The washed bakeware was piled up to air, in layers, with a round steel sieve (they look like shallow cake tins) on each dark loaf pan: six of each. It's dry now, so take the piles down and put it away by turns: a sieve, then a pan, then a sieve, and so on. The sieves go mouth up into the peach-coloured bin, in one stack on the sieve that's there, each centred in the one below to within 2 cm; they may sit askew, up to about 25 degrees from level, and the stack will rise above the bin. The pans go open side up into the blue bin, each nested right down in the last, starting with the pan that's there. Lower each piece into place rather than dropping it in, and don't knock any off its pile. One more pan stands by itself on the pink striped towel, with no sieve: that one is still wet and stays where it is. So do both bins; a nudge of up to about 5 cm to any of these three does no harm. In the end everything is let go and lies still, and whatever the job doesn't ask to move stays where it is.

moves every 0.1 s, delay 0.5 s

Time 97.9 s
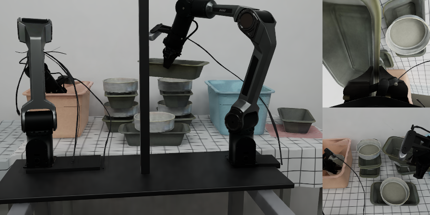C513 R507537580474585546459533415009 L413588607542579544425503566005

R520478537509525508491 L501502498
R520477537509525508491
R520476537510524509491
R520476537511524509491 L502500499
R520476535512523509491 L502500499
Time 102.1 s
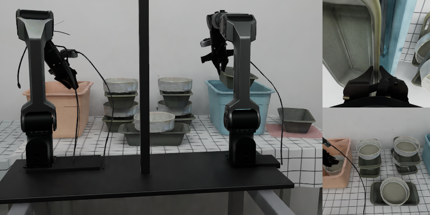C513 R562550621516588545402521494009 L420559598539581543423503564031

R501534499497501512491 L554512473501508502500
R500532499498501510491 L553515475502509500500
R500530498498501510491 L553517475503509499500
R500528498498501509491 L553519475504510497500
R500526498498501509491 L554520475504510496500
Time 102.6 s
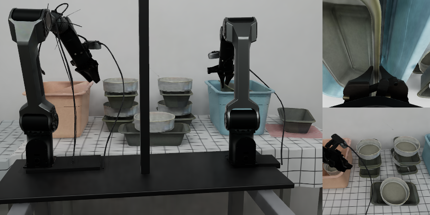C513 R566564623502591540400506492009 L444553585539585534431503572035

R499524498498501507491 L554522475504510495500
R498522498498501507491 L554524475504509494500
R499511499499501504491 L553525476504509494500
R500502500501501502491 L552525476504508493500
L549523477503507493500
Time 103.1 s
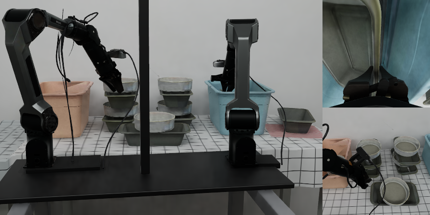C513 R568574623492591540400494493009 L469561570545585527446502584035

R500502499 L546520478503505493500
R499502498 L540517482503504493500
R499503498 L535516484502503493500
R499503498 L523510492502501495500
R499503498 L512505498501499497500
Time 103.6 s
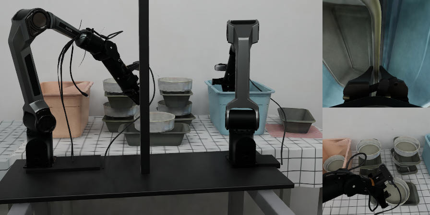C513 R568576624489591540401492492009 L489570559553582523459501591035

R499502499 L505502503
L503501504
L503501504
L503501504
L502501503
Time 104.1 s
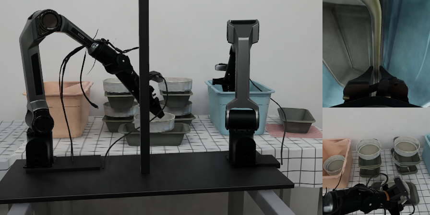C513 R568576624489591541401491493009 L502577552560577521466501594035

L502500502
hold
hold
hold
hold
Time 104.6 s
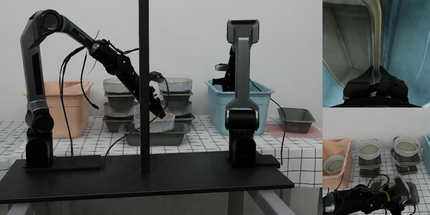C513 R568576624489591541401491493009 L503577552560577522465501593035

R500500499499500501514 L502508501500501502500
R500501499499500500513 L504516502499501504500
R500500499499500500509 L506520502499501504500
L507518502499500503500
R501492497 L506513502500500502486
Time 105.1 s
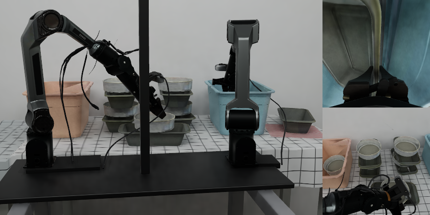C513 R568576624489591541401491493009 L503577553560577522464501593035

R501484495 L505510502500500501486
R502471492 L504504502500500500472
R502462490 L503501502500500500478
R494456482499495496500 L503498501500500499493
R486455474499491494500 L502498501500500499495
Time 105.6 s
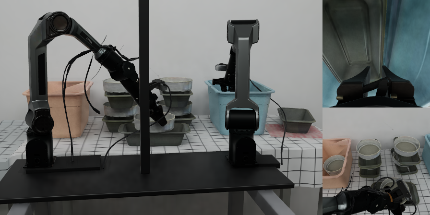C513 R568576624488591540401490493021 L504585553556580520465501593027

R474464467498486491500 L502498501500500500495
R465474464498482489500 L502498501500500500495
R460489464498480489500 L501489501500501499495
R459501463498479489500 L500481500
R461509465498479490500 L498467501503503499495
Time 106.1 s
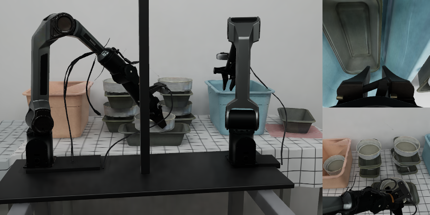C513 R568563620489591541401491492021 L505587553555581520465501594005

R464511468499479491500 L497454503505503500495
R466512473500480492500 L488444510509506503495
R467513475502480493500 L479439515513509507495
R466515475502479493520 L467440523514510510495
R465517474503478494520 L458444529513508512495
